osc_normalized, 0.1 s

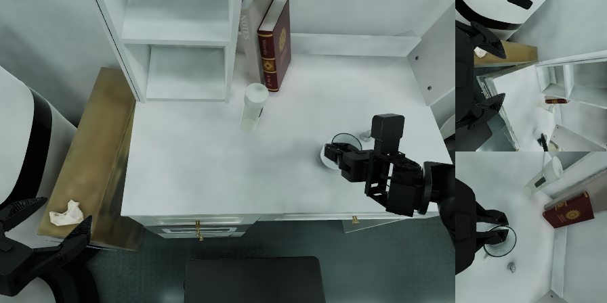R 439 -145 93, 68 8 -72, 12 -99 1, 11. L 264 451 201, 75 -29 -59, -36 -93 1, 92. Camera 151 186 719, 40 -7 -91, -3 -100 6

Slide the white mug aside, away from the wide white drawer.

[0.101, -0.014, 0.003, 0.007, -0.006, -0.009, 1.00, 0.000, 0.000, 0.000, 0.000, 0.000, 0.000, -1.00]
